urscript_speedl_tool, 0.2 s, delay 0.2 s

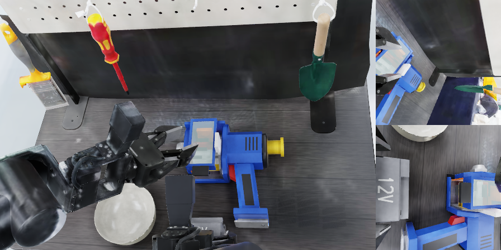R -139 821 256, 2 88 47, 100 1 -5, 107. L -147 706 399, 66 52 54, 62 3 -79, 41. Camera 856, -16 84 52, 98 19 0

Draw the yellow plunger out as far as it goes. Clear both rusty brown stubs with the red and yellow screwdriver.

speedl(in_tool([0.004, 0.005, -0.068, -0.01, 0.01, -0.02]), a=5) # right
rq_move(0) # right
speedl(in_tool([0.033, -0.019, -0.103, 0.16, 0.00, 0.59]), a=5) # left
rq_move(111) # left
